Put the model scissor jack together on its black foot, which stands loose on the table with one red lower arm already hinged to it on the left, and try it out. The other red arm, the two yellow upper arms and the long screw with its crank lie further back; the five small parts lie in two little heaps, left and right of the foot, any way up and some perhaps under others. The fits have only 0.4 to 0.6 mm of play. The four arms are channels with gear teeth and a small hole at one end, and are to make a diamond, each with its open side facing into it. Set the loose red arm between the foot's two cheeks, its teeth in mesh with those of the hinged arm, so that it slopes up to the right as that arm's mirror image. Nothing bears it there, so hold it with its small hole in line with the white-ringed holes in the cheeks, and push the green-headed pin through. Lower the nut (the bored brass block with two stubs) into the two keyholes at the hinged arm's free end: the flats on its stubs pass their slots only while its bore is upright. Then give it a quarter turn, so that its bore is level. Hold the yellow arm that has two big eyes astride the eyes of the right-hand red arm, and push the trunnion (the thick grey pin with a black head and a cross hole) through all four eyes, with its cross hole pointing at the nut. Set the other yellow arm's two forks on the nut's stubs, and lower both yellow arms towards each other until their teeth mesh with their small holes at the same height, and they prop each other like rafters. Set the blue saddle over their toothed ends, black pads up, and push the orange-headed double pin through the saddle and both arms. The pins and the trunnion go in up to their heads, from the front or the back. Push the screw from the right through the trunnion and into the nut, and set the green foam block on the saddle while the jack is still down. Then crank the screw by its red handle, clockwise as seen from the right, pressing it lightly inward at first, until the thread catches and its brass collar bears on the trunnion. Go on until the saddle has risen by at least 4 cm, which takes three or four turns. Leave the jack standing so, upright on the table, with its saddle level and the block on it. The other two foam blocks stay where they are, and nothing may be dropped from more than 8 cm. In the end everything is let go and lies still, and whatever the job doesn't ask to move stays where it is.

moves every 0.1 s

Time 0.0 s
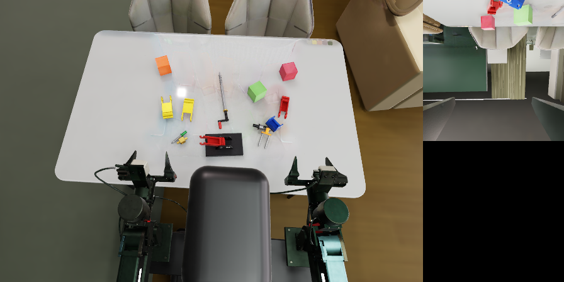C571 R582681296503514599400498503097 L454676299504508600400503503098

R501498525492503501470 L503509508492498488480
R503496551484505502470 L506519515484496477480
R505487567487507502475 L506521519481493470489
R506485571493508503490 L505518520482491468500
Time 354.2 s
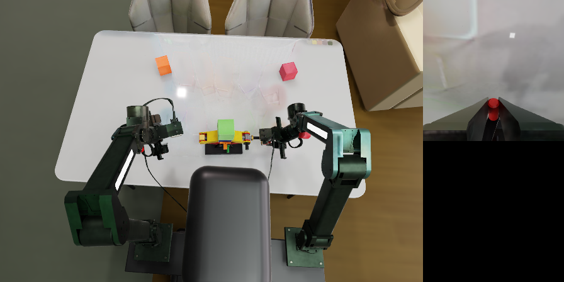C571 R560733326458591499502500400012 L456704324520591537475468591063

R500500500500500500488
R500500500500500500488
R500500500500500500488
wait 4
R499497493
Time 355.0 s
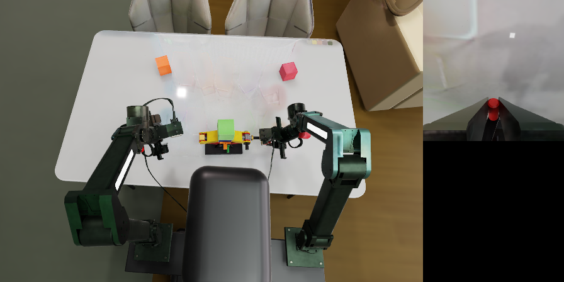C571 R560733326458591500502500400013 L456704324520591537475468591063

R499494486
R498490483
R497487484
R497484487
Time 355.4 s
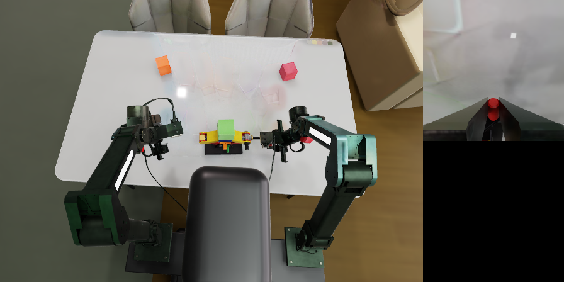C571 R560730322458591501501502400013 L456704324520591537475468591063

R497482490
R497480495
R497479499
R496479504
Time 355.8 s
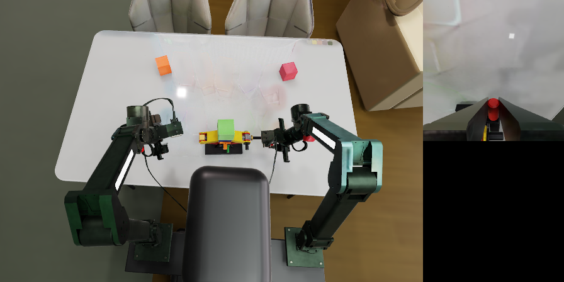C571 R560723321459591500501500400013 L456704324520591537475468591063

R496479508
R496480512
R495482516
R495486518
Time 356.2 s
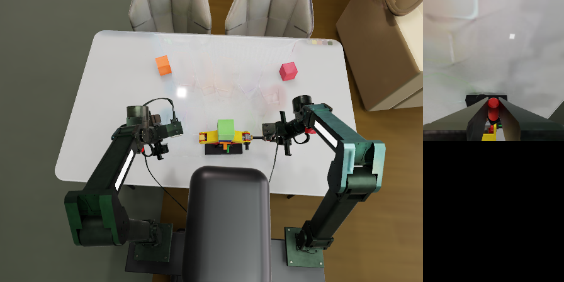C571 R560717326459591500502501400013 L456704324520591537475468591063

R495490517
R494494518
R494496518
R494500518
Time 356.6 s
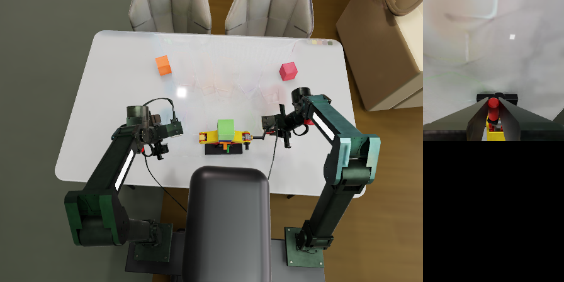C571 R560716331460592499502500400013 L456704324520591537475468591063

R494502518
R495505517
R495508516
R495511513502500503490
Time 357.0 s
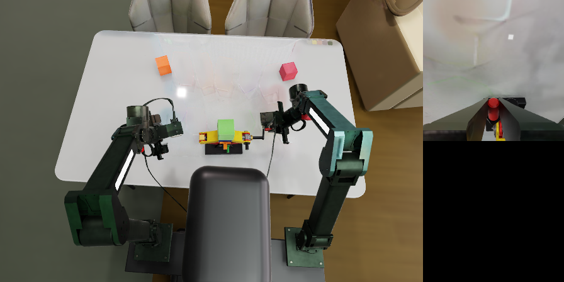C571 R560720336460592497502498400013 L456704324520591537475468591063

R494513511502500503490
R495506508
R496506504
R496506502
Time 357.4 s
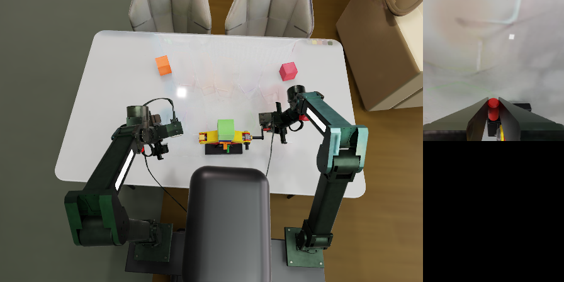C571 R559724338459591498502499400013 L456704324520591537475468591063

R496509502
R496506501
R496505500
R496504499
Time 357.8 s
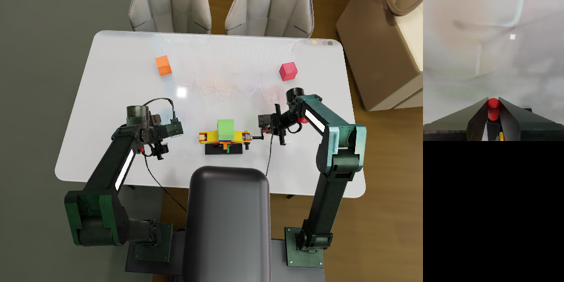C571 R559727337459591499502499400013 L456704324520591537475468591063

R496505498
R497505498
R497504498
R497502499
